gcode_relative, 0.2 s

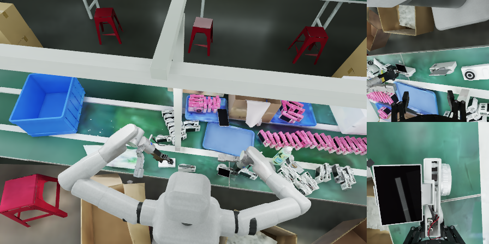R 366 -296 44, 2 12 -99, 98 -18 0, 22. L 279 136 322, -8 -52 -85, 24 82 -53, 69. Camera -126 20 1350, 55 4 -84, 9 -100 2

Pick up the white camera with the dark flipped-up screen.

T1 G91 G1 X-0.7 Y0.2 Z9.5 A0.0 B0.0 C0.0 S0.0
T2 G91 G1 X0.0 Y0.0 Z0.0 A0.0 B0.0 C0.0 S70.0
